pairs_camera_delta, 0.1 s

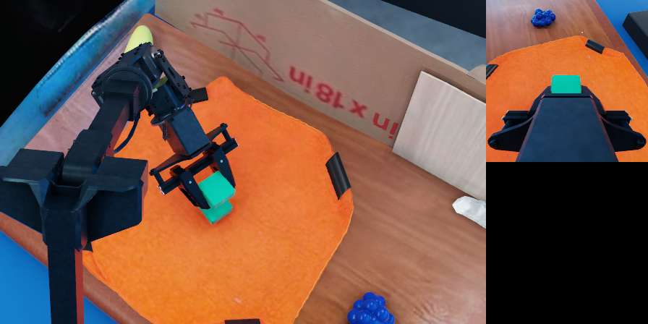R -34 31 879, 46 84 29, -79 53 -31, 30. Camera 843, 0 -46 -89

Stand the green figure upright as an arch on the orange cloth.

position x=+3 y=+0 z=-5 rotation rx=+6.2 ry=-7.8 rz=+1.2 grip=-30
